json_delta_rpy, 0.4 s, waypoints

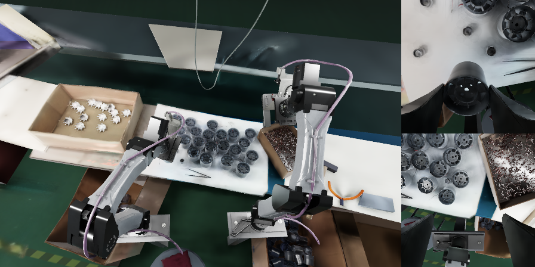R 273 -270 313, 49 0 -87, 2 -100 1, 87. L 261 125 127, 49 -23 -84, -44 -90 -1, 55. Camera -132 18 927, 51 -3 -86, -4 -100 2

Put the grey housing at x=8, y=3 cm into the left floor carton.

{"right": {"position": {"x": 0.1, "y": 0.1, "z": 0.2}, "rotation": {"roll": 0.0, "pitch": -0.1, "yaw": 0.0}}, "left": {"position": {"x": -25.4, "y": 153.7, "z": -1.0}, "rotation": {"roll": -1.5, "pitch": 1.7, "yaw": 19.6}, "grip": 0.61}}
